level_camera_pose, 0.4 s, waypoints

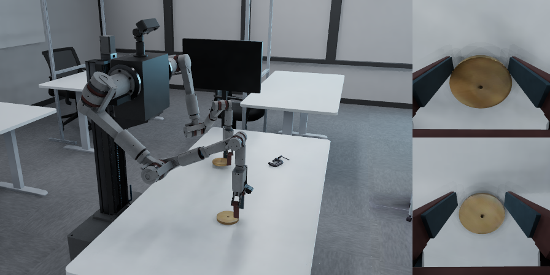R 130 824 1391, 1 100 0, -34 0 -94, 66. L 112 847 1944, -1 100 1, 17 1 -98, 76. Camera 865, 0 34 94, 100 0 0
R533706598501600500466500406066 L528712736499600501517501402076

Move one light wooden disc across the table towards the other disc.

L534712696499600501483501402065
